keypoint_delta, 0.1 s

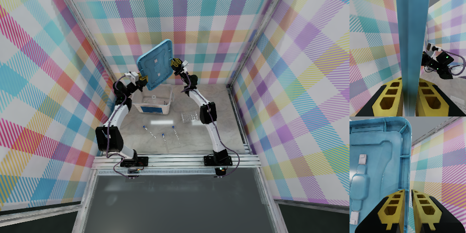R -17 527 749, -63 -65 41, 69 -24 68, 12. L -195 544 619, 70 -19 69, 71 18 -68, 14. Camera 963, -1 86 51, 100 2 0

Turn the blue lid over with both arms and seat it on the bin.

R509504494501497495501496495 L502495497494495503514498485
